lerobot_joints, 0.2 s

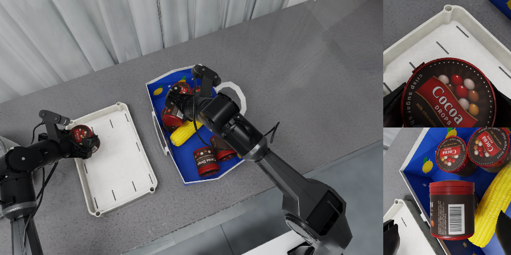R joints 20 112 -121 -10 67 74, 484 -119 183, 61 9 -79, -54 -68 -49, 87. L joints -3 124 -126 -31 67 43, 538 172 121, 46 -45 -76, -68 -73 2, 63. Camera 162 -7 793, 39 -15 -91, -39 -92 -1
{"right_j1.pos": 20.3, "right_j2.pos": 111.6, "right_j3.pos": -120.5, "right_j4.pos": -10.1, "right_j5.pos": 66.9, "right_j6.pos": 74.2, "right_grip.pos": 88, "left_j1.pos": -3.4, "left_j2.pos": 124.5, "left_j3.pos": -125.8, "left_j4.pos": -31.2, "left_j5.pos": 66.6, "left_j6.pos": 42.8, "left_grip.pos": 63}

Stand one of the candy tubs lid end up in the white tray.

{"right_j1.pos": 20.9, "right_j2.pos": 111.8, "right_j3.pos": -120.8, "right_j4.pos": -16.2, "right_j5.pos": 65.6, "right_j6.pos": 75.6, "right_grip.pos": 89, "left_j1.pos": -3.1, "left_j2.pos": 123.7, "left_j3.pos": -125.9, "left_j4.pos": -30.5, "left_j5.pos": 66.5, "left_j6.pos": 43.0, "left_grip.pos": 52}
